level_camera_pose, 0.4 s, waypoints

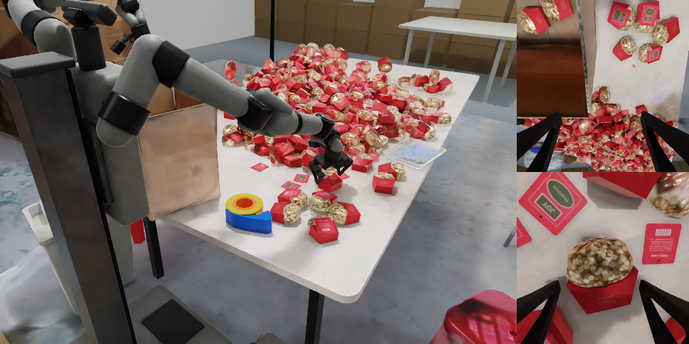R 241 664 1138, 0 97 22, 87 -11 48, 90. L -363 322 1321, 18 98 12, -58 1 82, 89. Camera 705, 0 49 87, 100 0 0
R560666534500597522587489548090 L409581580518598512442501582089

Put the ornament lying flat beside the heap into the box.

R560670536500597523587489548090 L409580580518598512442501582089
